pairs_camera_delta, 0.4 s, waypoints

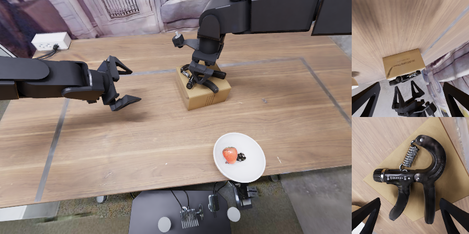R 92 -148 511, 1 50 86, 38 -80 46, 87. L -133 -97 482, 62 -8 78, -33 -93 17, 92. Base. Camera 501, 0 -49 -87

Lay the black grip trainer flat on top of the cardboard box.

R: position x=+12 y=-9 z=-32 rotation rx=+0.5 ry=-0.2 rz=+0.1 grip=+1 | L: position x=+0 y=+0 z=+0 | base forward=+0 left=+0 turn_left=+0.0
